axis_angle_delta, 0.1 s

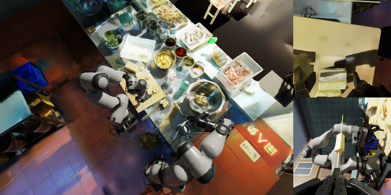R 393 -47 343, -50 86 0, -1 0 -100, 2. L 243 364 57, -11 -3 -99, -99 -3 12, 78. Camera 35 -19 1440, 18 24 -95, 80 -59 0

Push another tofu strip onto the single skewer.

right position: 0.0 0.0 0.0; gripper: 0.0
left position: 0.4 0.6 -1.2; rotation: 0.84 -0.55 -0.03 1.6; gripper: 7.8
